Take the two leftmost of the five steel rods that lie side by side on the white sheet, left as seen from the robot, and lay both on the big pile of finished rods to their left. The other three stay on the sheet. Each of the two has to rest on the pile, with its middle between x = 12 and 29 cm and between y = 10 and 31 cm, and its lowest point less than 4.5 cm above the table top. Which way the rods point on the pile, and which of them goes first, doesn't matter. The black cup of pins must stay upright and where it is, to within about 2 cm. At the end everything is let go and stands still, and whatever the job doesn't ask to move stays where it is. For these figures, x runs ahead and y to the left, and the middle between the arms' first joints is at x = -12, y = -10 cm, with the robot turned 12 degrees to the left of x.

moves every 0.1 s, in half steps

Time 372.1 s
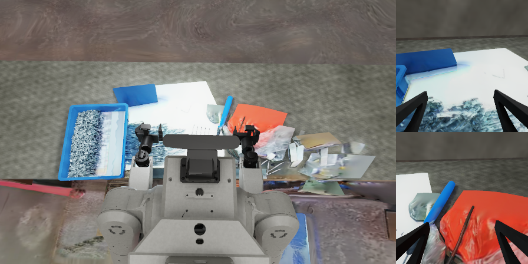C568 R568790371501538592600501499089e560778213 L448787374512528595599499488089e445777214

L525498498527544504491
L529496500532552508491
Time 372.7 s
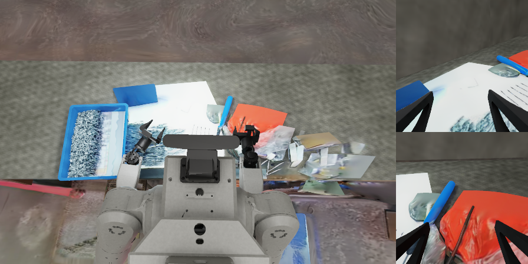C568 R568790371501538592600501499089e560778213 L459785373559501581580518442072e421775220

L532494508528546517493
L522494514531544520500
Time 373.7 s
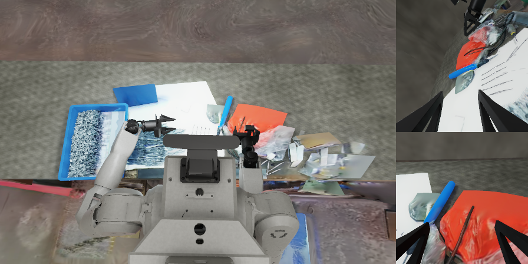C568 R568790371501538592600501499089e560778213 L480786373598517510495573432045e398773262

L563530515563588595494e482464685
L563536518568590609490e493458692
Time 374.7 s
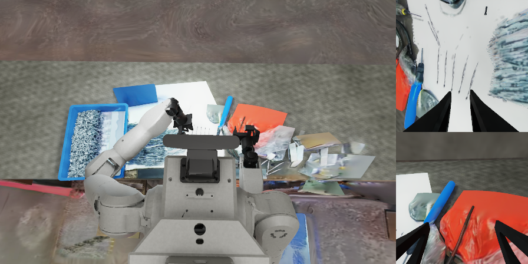C568 R568790371501538592600501499089e560778213 L498804371535592483407536500025e403765304

L514552543551540591500e548446629
L504548543540528567500e530448603
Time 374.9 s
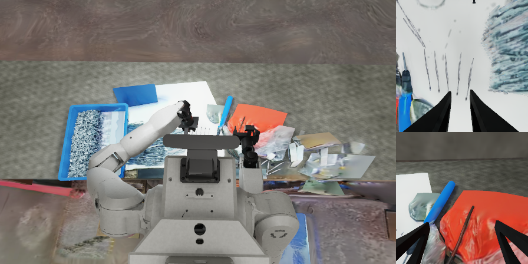C568 R568790371501538592600501499089e560778213 L500808372516598490402517512025e406763311

L497544538530518545500e514454579
L492540532518508527500e502460557
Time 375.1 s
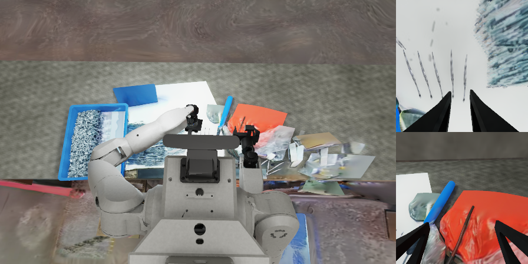C568 R568790371501538592600501499089e560778213 L501813374502600498402503519025e407759317

L494528523508502509500
L492518520
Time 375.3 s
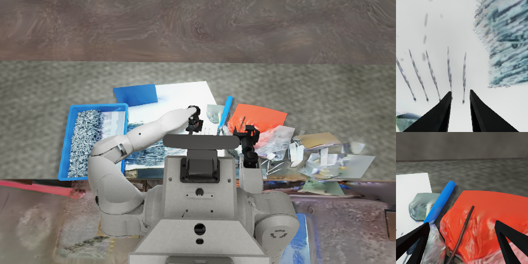C568 R568790371501538592600501499089e560778213 L501816375500600500402500520025e408758320

L493522507e489476519
L496522501e488472525
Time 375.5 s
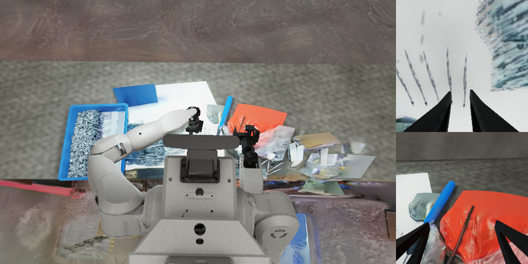C568 R568790371501538592600501499089e560778213 L501819374501600499402501520025e407756321

L489514509
L491506518
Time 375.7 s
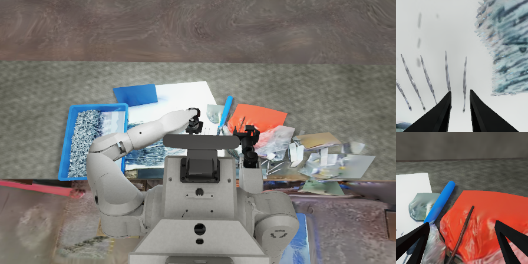C568 R568790371501538592600501499089e560778213 L500820375500600500402500520025e406755322

L494512509
L497514502e494482516
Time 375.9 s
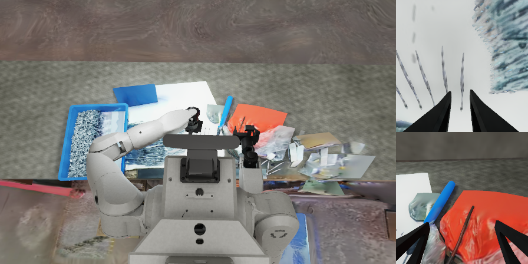C568 R568790371501538592600501499089e560778213 L500821376500600500402500520025e406754323

L497512502e492478520
L494502509
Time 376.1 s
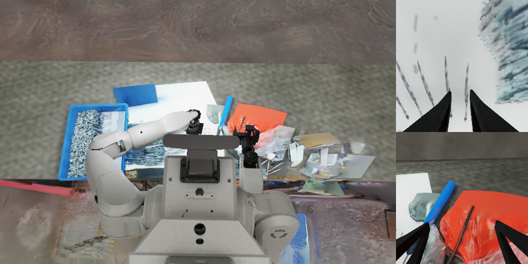C568 R568790371501538592600501499089e560778213 L501823374500600500402500521025e406753324

L491494516
L493500507
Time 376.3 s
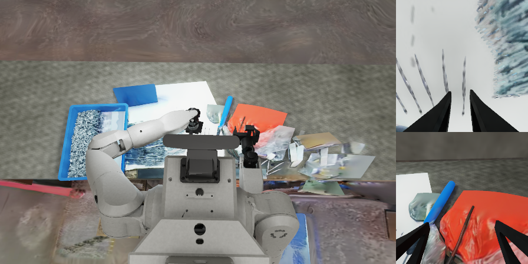C568 R568790371501538592600501499089e560778213 L500822376500600500402500520025e406752325

L495502503
L495502503
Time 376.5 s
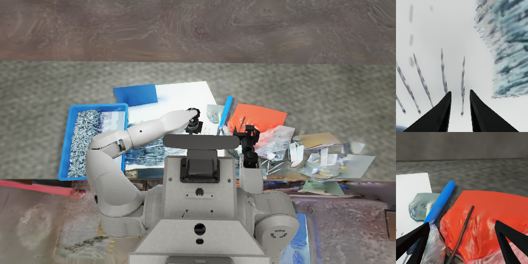C568 R568790371501538592600501499089e560778213 L500822376500600500402500520025e406752325

hold
hold
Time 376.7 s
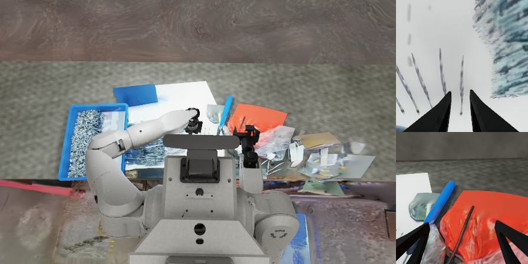C568 R568790371501538592600501499089e560778213 L500822376500600500402500519025e406752325

hold
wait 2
L496504501
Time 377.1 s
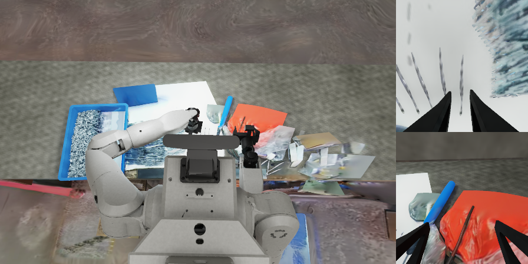C568 R568790371501538592600501499089e560778213 L500822376500600500402500519025e405752325

L491508501
L493512500
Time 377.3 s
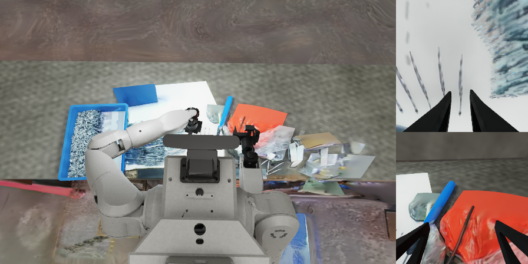C568 R568790371501538592600501499089e560778213 L499823377500600501402500519025e405752325

L494516499
L501518497e500492507
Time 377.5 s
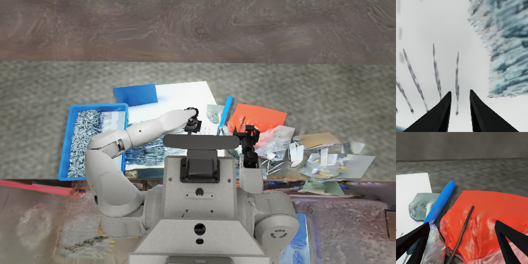C568 R568790371501538592600501499089e560778213 L499823378500600501402500519025e405752325

L501514494e499492510
L500500500
